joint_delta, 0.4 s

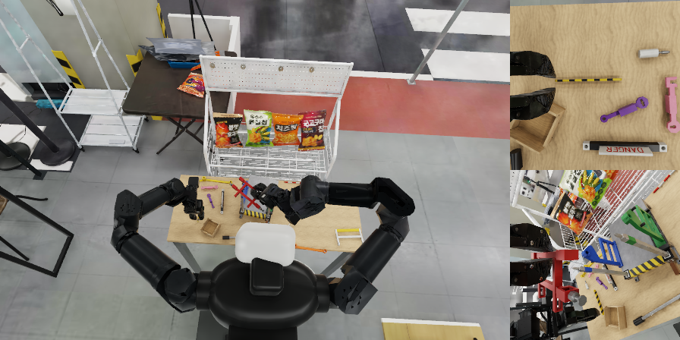R joints -110 -44 97 -130 58 -35 46, 426 28 346, 55 46 -70, -75 64 -16, 9. L joints 94 126 67 -86 142 44 44, 408 304 48, 0 0 -100, 1 -100 0, 19. Camera -125 42 1408, 52 -1 -85, 2 -100 3

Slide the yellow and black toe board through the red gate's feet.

R492525494519500489483491 L500500500500500500500499
